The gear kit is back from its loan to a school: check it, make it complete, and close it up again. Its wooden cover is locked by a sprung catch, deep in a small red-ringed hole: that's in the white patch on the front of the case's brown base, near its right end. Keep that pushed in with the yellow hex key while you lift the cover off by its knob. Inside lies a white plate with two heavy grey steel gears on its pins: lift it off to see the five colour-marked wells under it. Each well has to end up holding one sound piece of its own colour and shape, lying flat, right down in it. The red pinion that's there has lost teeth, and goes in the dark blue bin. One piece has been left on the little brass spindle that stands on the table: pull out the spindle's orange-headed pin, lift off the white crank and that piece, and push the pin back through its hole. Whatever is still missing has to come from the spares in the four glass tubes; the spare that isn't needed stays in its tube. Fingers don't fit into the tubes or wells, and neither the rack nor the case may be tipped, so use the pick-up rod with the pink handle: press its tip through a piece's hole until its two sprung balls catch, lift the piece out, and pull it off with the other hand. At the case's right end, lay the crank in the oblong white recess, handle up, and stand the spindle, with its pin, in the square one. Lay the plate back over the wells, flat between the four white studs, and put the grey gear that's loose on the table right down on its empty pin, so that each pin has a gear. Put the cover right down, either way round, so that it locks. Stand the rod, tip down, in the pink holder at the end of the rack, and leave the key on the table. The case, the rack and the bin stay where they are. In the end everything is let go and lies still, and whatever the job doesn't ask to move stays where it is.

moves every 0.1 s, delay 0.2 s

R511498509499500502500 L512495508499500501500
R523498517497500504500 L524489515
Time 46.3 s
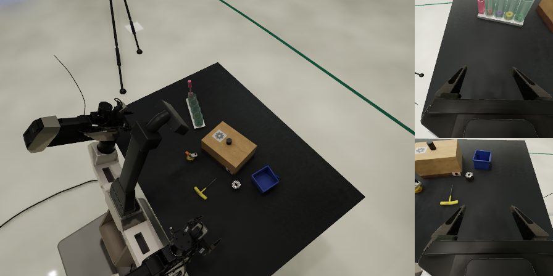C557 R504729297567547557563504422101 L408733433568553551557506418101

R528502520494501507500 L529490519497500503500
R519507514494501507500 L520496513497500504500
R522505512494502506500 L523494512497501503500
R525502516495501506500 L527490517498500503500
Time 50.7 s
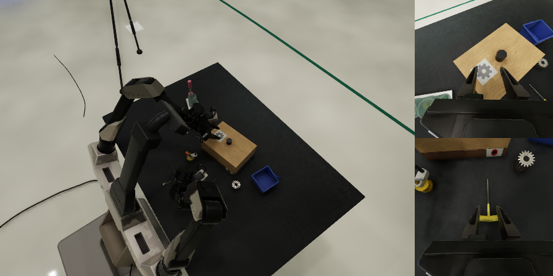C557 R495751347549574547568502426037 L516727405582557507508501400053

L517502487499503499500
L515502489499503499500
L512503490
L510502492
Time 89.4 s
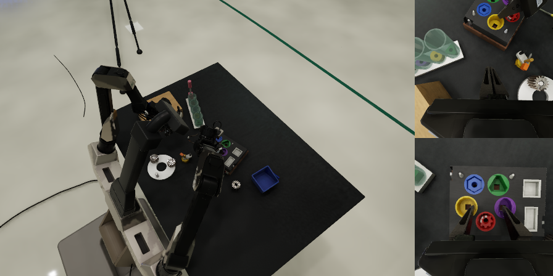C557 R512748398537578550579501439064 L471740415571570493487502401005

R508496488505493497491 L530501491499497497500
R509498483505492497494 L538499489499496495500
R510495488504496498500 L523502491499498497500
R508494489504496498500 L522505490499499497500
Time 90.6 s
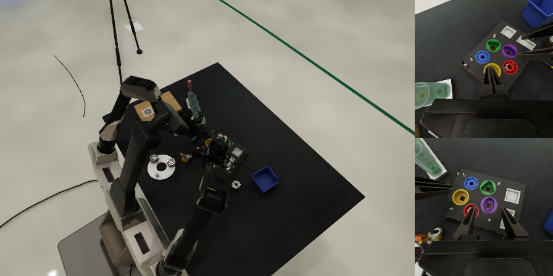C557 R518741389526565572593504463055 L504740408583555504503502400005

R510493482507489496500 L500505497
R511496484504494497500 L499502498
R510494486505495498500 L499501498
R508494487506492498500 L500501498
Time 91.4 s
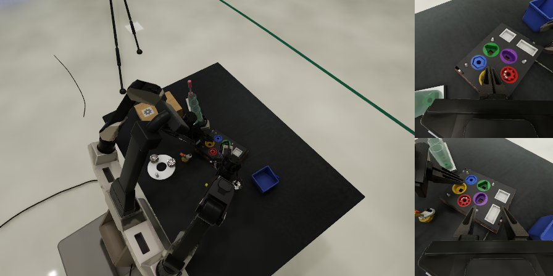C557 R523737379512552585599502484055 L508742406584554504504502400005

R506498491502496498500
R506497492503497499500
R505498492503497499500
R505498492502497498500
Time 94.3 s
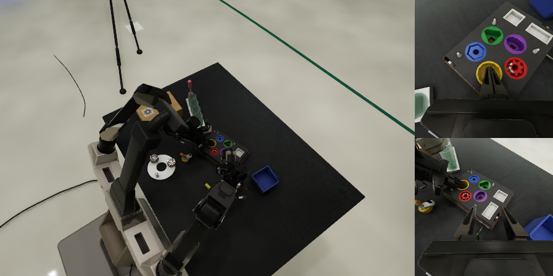C557 R526736374506546589600499494055 L509753405581559502502500400004

L504500501
L504500501
L504500501
L504500501
L504500501
L504500501
L504500501
L504500501
L504500501
L504500501
L504500501
L507500502
L511500502
L513500503
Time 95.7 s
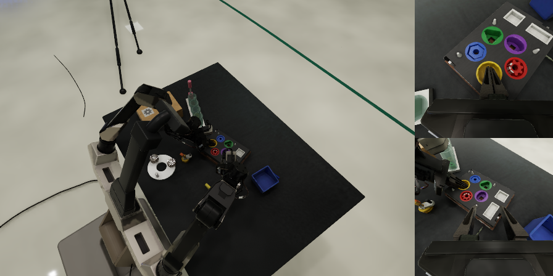C557 R526736374506546589600499494055 L510753405581559502502500400004

L512500504
L510500504
L510500504
L511500505
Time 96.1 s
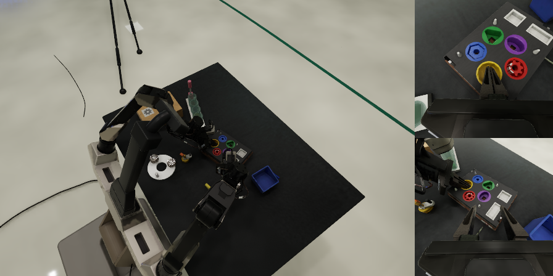C557 R526736374506546589600499494055 L513753405581559501502499400004

L509500505
L507500504
L505500504
L504500504
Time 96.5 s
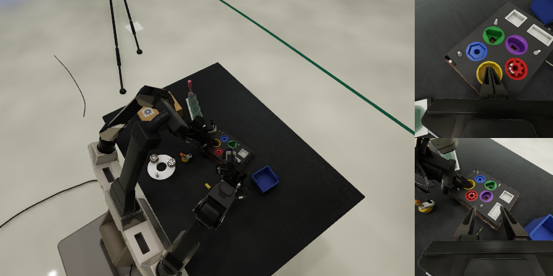C557 R526736374506546589600499494055 L515753405581559501502499400004

L504500504
L504500504
L504500504
L504500503
L504500504
L504500504
L504500504
L504500504
L504500504
L504500504
L499496502
L495492500
L495478500
L498465501
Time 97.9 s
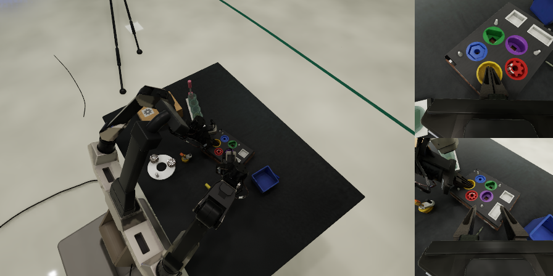C557 R526736374506546589600499494055 L515752405581559501502499400004

L489466510499499498540
L480474519499498497540
L471483524500497499536
L480490519501497499517
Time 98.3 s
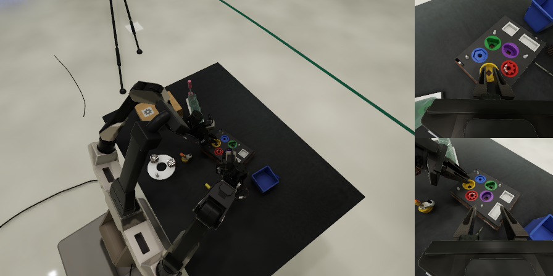C557 R526736374506546589600499494055 L511743406581558501502499400028

L481488518500498499507
L476486520500498499500
L470485525501497500500
L481488518501497499500
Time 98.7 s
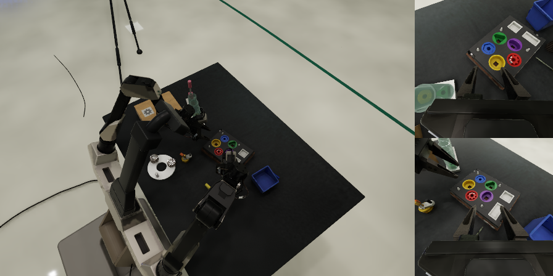C557 R526736374506546589600499494055 L503739413582558503504499400055

L481488517500497499500
L475489519
L469486524501497500500
L480488518501497499500
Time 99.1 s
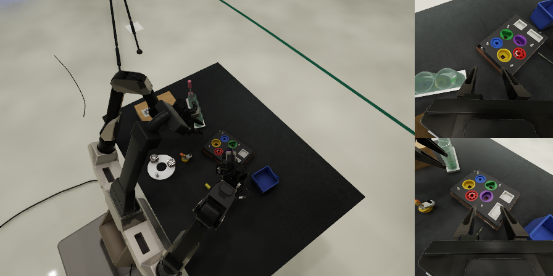C557 R526736374506546589600499494055 L494735419582558505507499400055

L481489518501498499500
L477489522501498500500
L471487527502496500500
L482488519502497499500
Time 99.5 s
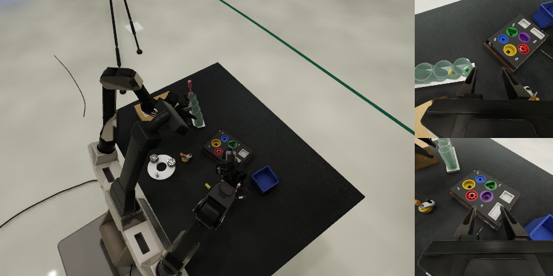C557 R526736374506546589600499494055 L485731426582557507509499400055

L484491522
L483492528501498500500
L479491536501495500500
L486492524501496499500
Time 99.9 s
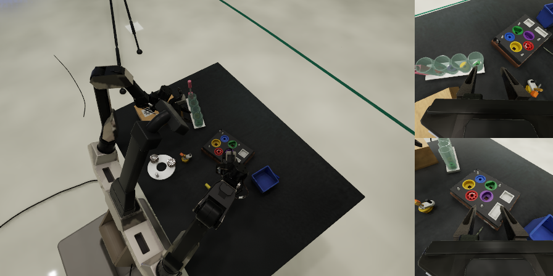C557 R526736374506546589600499494055 L478728434582557509511499401055

L490495527502496500500
L492497532
L491497542502496500500
L494497530502496500500
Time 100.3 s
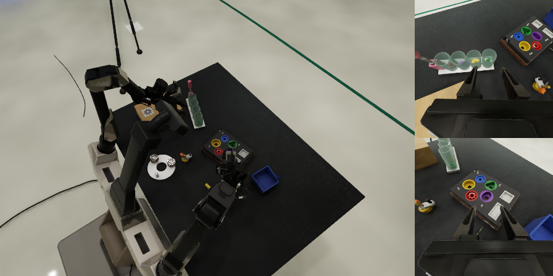C557 R526736374506546589600499494055 L473725443582557511514498401055

L494500529501496501500
L494499534
L493499543502496501500
L495501530502496501500
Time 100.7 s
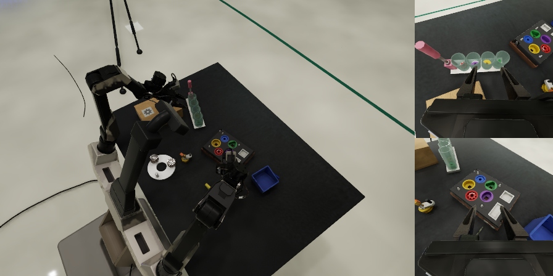C557 R526736374506546589600499494055 L471723454582555513517498401055

L495501528501497501500
L494499533500498500500
L493499540501496500500
L494501529501497501500
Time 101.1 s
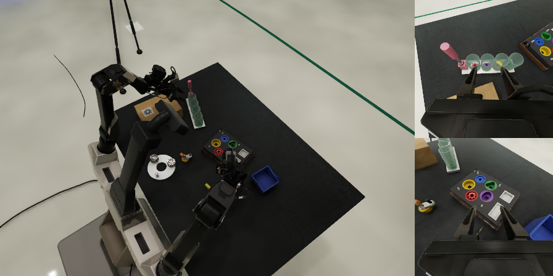C557 R526736374506546589600499494055 L470723466582555516520499402055

L495502523500497501500
L496500521
L496500521
L496501518500498500500
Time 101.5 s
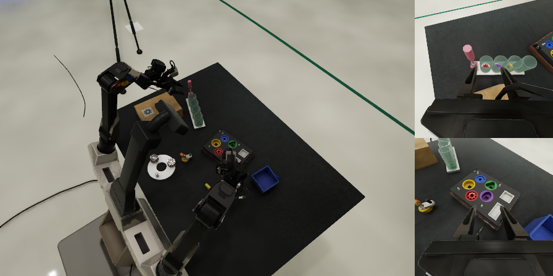C557 R526736374506546589600499494055 L469722476581555519523499403055

L496501515
L497501512
L498499511
L498500510500499500500
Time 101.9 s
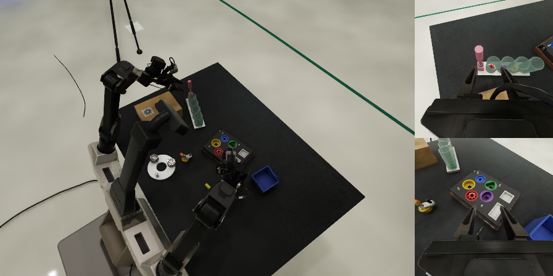C557 R526736374506546589600499494055 L468722482581555520524499403055

L497500510
L497501510
L497500508
L498501505
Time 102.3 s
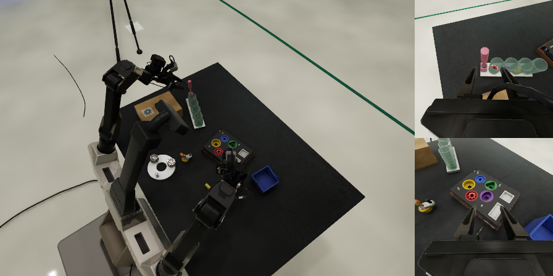C557 R526736374506546589600499494055 L467722485581555520525499403055

L498501502
L499501502
L499500502
L498500501
L499500501
hold
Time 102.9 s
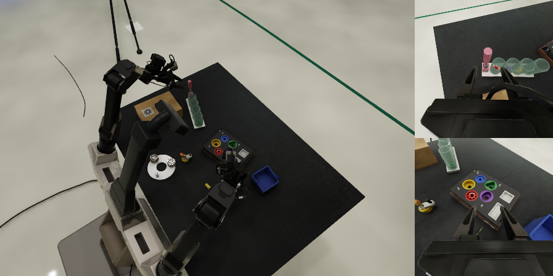C557 R526736374506546589600499494055 L467722486581555520525499403055

hold
L507502502
L514503504
L512504502
L511504501
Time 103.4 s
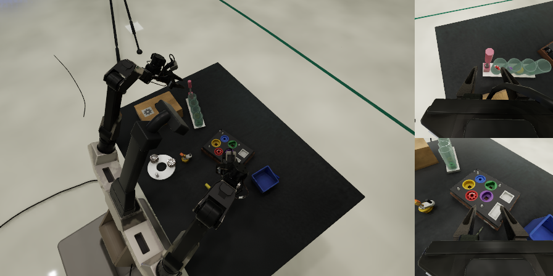C557 R526736374506546589600499494055 L468722488581555521526499403055

L511504502
L512503502
L508503500
L507502500
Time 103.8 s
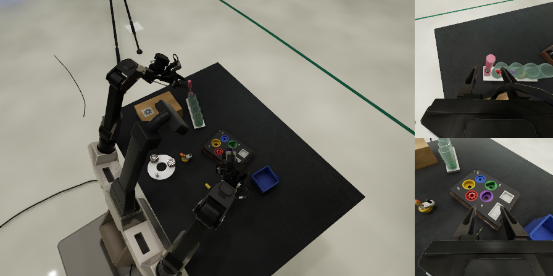C557 R526736374506546589600499494055 L472723489581555521526500403055

L508502500
L509503501
L509503501
L508503501
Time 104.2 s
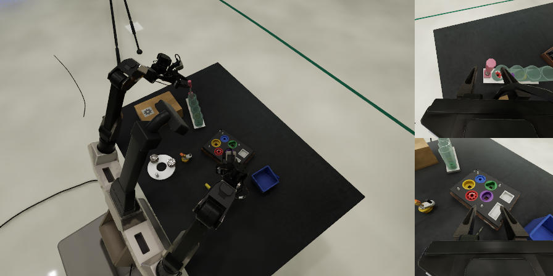C557 R526736374506546589600499494055 L474723489581555521526500403055

L506502499499500500460
L503502499500500500460
L502501498500500500460
L502501498500500500479
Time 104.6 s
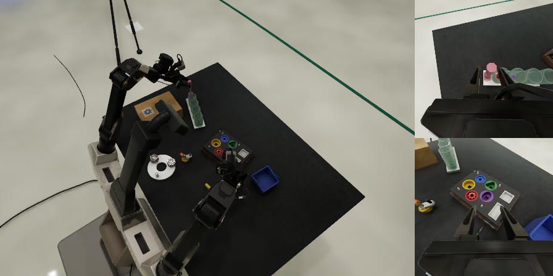C557 R526736374506546589600499494055 L476724490581555521526499403031

L502500499500500500483
L502500499500500500483
L501500499500500500483
hold
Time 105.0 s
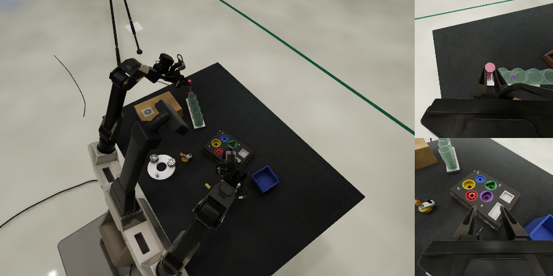C557 R526736374506546589600499494055 L477724490581555521526499403018

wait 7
R489500506501506501500 L500488500
R479499511502513501500 L500477500501501500490
R468498513503514501500 L500470501
R468499512502514500500 L501467500
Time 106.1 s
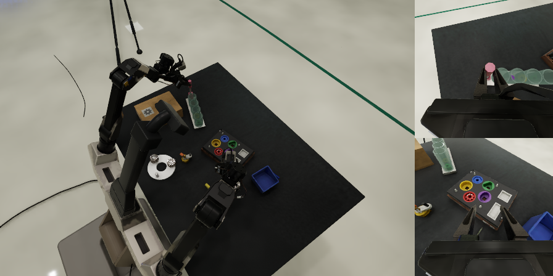C557 R525735375514545588599499485055 L477723490580556521526499404018

R468500513502514500500 L501468501
R468500513502514501500 L501468501
R477502509501506501500 L500464501501502499490
R488504504 L500459502502504499490
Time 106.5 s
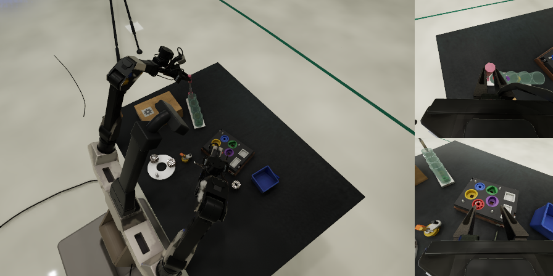C557 R515733380535541584592499461055 L477713489580556520525498403018

R499503500 L499458504503504499490
L501460497502505499490
L504463491502505500490
L505465488502506500490
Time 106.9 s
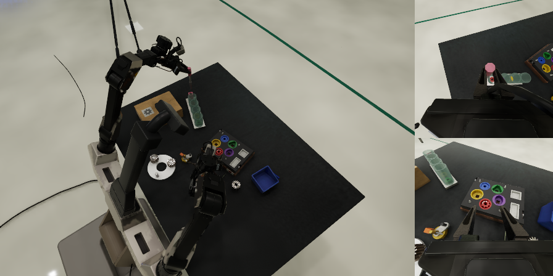C557 R510734382537541583591501460055 L478699488582556515520497402018

L509478479502506499490
L512492472502505499490
L514499464501507500490
L509496475501505499490
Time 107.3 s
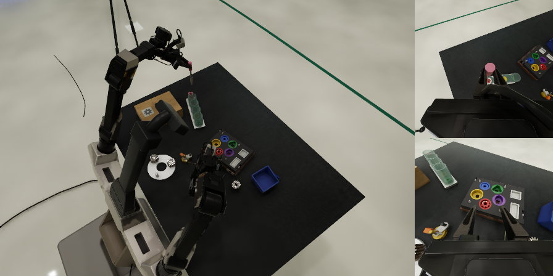C557 R510734382537541583591501460055 L480689482583555510513499401018

L509499475501504499490
L511506471501504499490
L514508463499506499490
L508503475499504499490
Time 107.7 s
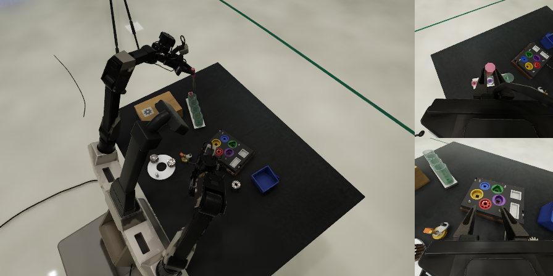C557 R510734382537541583591501460055 L485691472583556506507500400018

L508502476500504499490
L510505472501503499490
L513507463500506499490
L508503476500504499490
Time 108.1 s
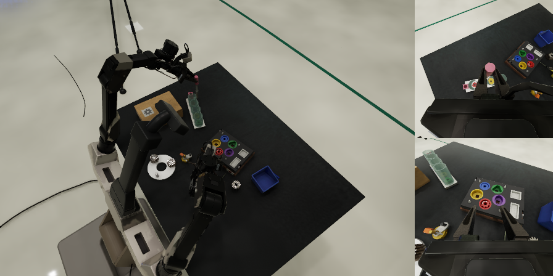C557 R510734382537541583591501460055 L489694461583556502503499400018

L509503477500504499490
L511505472501504499490
L513508464500506499490
L508504476500504499490
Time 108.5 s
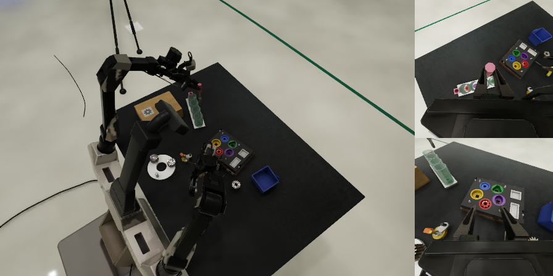C557 R510734382537541583591501460055 L493697451583556498498499400018

L509505477500504499490
L512508473501504499490
L514512465500506500490
L509510476500505501490
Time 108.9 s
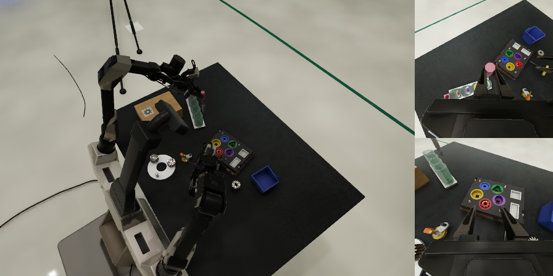C557 R510734382537541583591501460055 L497699440583555494493500400018

L509509476500504500490
L512509473501504500490
L514510464500506500490
L510508477500504500490
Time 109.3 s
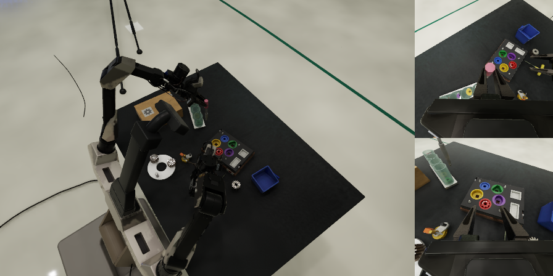C557 R510734382537541583591501460055 L501703430583555490488499401018

L510507477500504499490
L512508473501504499490
L515509465500505499490
L510508477500504500490
